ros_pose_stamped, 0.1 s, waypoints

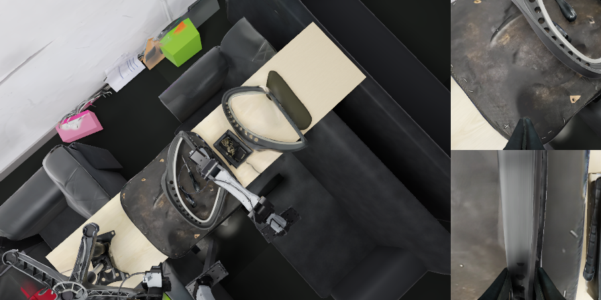R 451 -117 118, 15 4 -99, 7 -100 -3, 18. L 228 271 285, 56 -40 -72, -57 -82 1, 0. Camera 373 -160 1466, 6 -5 -100, -60 -80 0
right_pose: {position: {x: 0.4514, y: -0.1175, z: 0.1178}, orientation: {x: -0.996, y: -0.031, z: -0.076, w: 0.017}}
right_gripper: {position: 0.0184}
left_pose: {position: {x: 0.2283, y: 0.2713, z: 0.2849}, orientation: {x: 0.886, y: -0.277, z: 0.353, w: 0.118}}
left_gripper: {position: 0.0000}

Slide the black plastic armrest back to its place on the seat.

right_pose: {position: {x: 0.4474, y: -0.0944, z: 0.1126}, orientation: {x: -0.998, y: -0.012, z: -0.063, w: 0.021}}
right_gripper: {position: 0.0141}
left_pose: {position: {x: 0.2282, y: 0.2710, z: 0.2845}, orientation: {x: 0.887, y: -0.277, z: 0.349, w: 0.120}}
